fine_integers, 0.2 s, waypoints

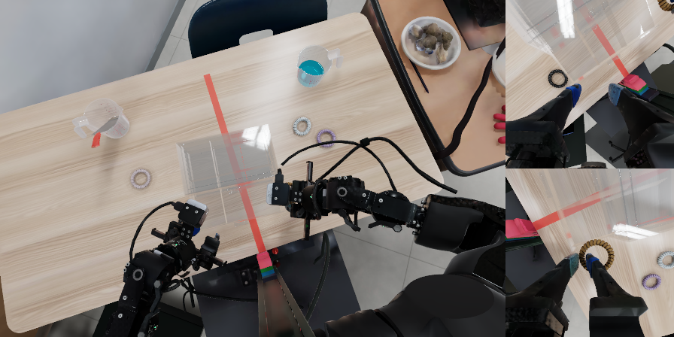R 188 -101 95, 13 34 -93, 93 -37 -1, 10. L 172 100 121, 20 -38 -90, -62 -76 18, 42. Camera 152 -1 768, 20 -6 -98, -29 -96 0
18817,-10094,9548,-23940,-16210,-4533,1005,17199,9969,12052,26556,-8929,4536,4190

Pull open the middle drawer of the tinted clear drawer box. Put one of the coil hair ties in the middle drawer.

19056,-8112,9722,-23868,-16230,-4623,0,17654,11872,11370,25945,-11094,4563,3716
